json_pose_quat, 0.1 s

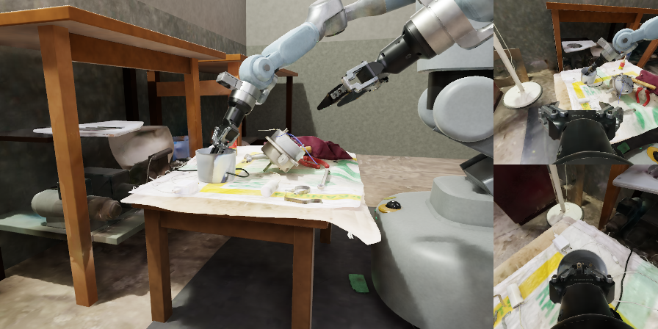R 605 176 45, 31 44 -84, 74 -67 -8, 12. L 291 324 204, 77 -23 -59, -27 -96 3, 104. Camera 237 983 230, 31 -93 -20, -95 -31 -1
{"right": {"position": [0.605, 0.176, 0.045], "rotation": [0.149, -0.882, -0.379, -0.239], "gripper": 0.012}, "left": {"position": [0.291, 0.324, 0.204], "rotation": [0.074, 0.885, -0.114, 0.446], "gripper": 0.104}}

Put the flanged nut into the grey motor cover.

{"right": {"position": [0.608, 0.177, 0.043], "rotation": [0.148, -0.882, -0.377, -0.240], "gripper": 0.000}}
